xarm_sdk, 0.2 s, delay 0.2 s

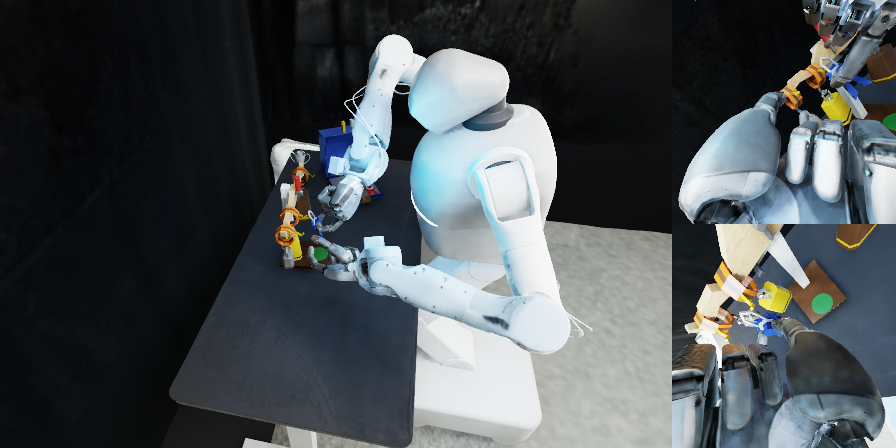R 433 115 232, 79 1 -61, -3 -100 -5, 15, tips -50 -82 194, -47 -103 195, -27 -76 98, -7 -80 92, 11 -87 83. L 431 220 248, 68 -69 25, 19 -17 -97, 38, tips -50 73 198, -49 120 198, -22 76 100, -3 78 94, 16 85 83. Camera 309 932 973, 7 -74 -67, -100 -10 0
right.set_servo_cartesian([432.9, 114.8, 232.4, -175.0, -52.5, -5.7])
right.set_gripper_position(131)
right.move_thumb(-50.1, -81.9, 194.4)
right.move_index(-46.9, -102.9, 195.2)
right.move_middle(-27.4, -75.8, 98.3)
right.move_ring(-7.0, -79.7, 92.4)
right.move_little(10.7, -87.4, 83.4)
left.set_servo_cartesian([430.7, 220.0, 247.6, -75.3, 0.9, -135.3])
left.set_gripper_position(332)
left.move_thumb(-50.3, 72.9, 198.1)
left.move_index(-49.0, 119.8, 198.1)
left.move_middle(-22.1, 76.0, 99.8)
left.move_ring(-2.7, 77.8, 94.4)
left.move_little(15.8, 84.7, 83.5)

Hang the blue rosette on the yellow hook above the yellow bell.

right.set_servo_cartesian([430.0, 113.9, 230.9, -175.3, -52.3, -5.4])
right.set_gripper_position(0)
left.set_servo_cartesian([430.7, 220.1, 247.5, -75.2, 0.9, -135.4])
left.set_gripper_position(356)
left.move_thumb(-50.2, 73.1, 198.1)
left.move_index(-48.9, 119.5, 198.0)
left.move_little(15.7, 84.8, 83.4)
